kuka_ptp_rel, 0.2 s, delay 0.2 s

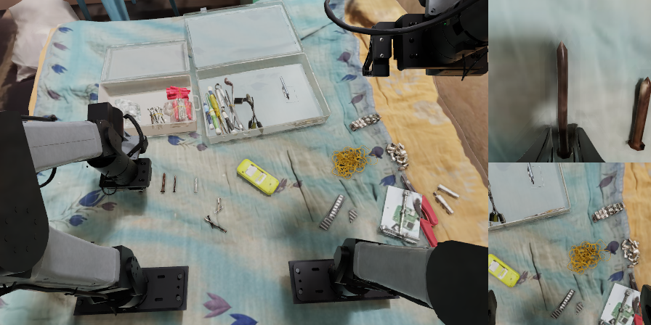R joints -13 76 97 -84 -5 -10, 271 -256 346, 47 -1 -88, -2 -100 0, 98. L joints 8 89 36 -30 2 8, 238 239 24, 12 -1 -99, 0 -100 1, 17. Camera -41 3 629, 48 -4 -88, -5 -100 2

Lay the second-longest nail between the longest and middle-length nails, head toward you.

L: PTP_REL {A1 -0.49, A2 -3.20, A3 2.42, A4 -5.48, A5 -0.12, A6 -0.98}
